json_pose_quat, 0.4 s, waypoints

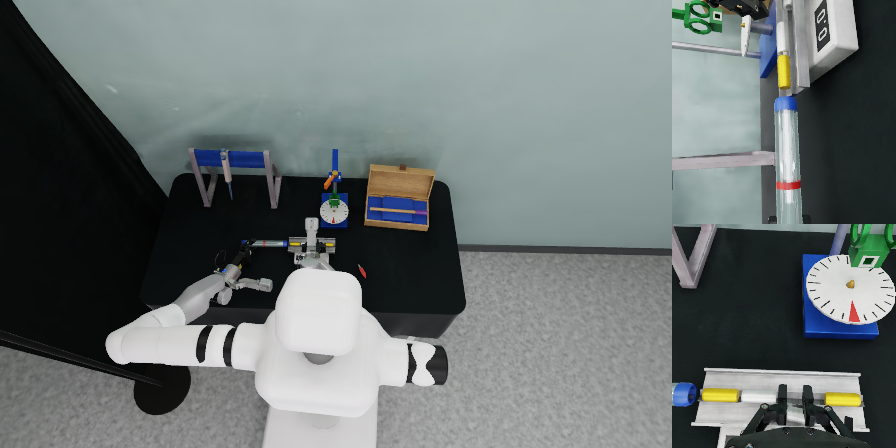R 467 79 81, 76 5 -65, 6 -100 0, 15. L 452 314 53, 92 -27 -29, -31 -1 -95, 24. Camera -157 -39 1333, 49 3 -87, 8 -100 1
{"right": {"position": [0.467, 0.079, 0.081], "rotation": [0.013, -0.907, -0.029, -0.421], "gripper": 0.015}, "left": {"position": [0.452, 0.314, 0.053], "rotation": [0.331, -0.511, 0.621, -0.493], "gripper": 0.024}}

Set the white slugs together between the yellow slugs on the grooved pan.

{"right": {"position": [0.472, 0.076, 0.061], "rotation": [0.012, -0.907, -0.029, -0.421], "gripper": 0.014}, "left": {"rotation": [0.332, -0.511, 0.621, -0.493], "gripper": 0.005}}
